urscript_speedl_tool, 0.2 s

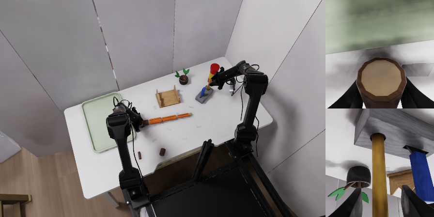R 305 1179 929, -63 77 14, -21 0 -98, 36. L -133 1274 689, 45 89 9, -22 1 98, 34. Camera 1292, 0 85 53, 100 1 0

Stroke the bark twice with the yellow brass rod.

speedl(in_tool([0.001, 0.002, 0.026, 0.00, 0.00, 0.00]), a=5) # right
rq_move(164) # right
speedl(in_tool([0.000, 0.000, 0.000, 0.00, 0.00, 0.00]), a=5) # left
rq_move(197) # left
